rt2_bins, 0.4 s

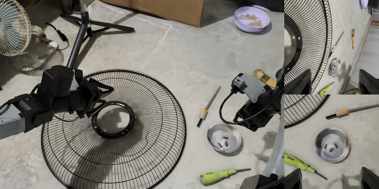R 433 -299 230, 22 33 -92, 89 -46 5, 69. L 387 106 207, 68 -52 -52, 37 -37 85, 56. Camera -26 -137 879, 55 17 -82, 29 -96 0

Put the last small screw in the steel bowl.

0 128 128 128 128 128 128 74 124 131 138 128 127 129 109
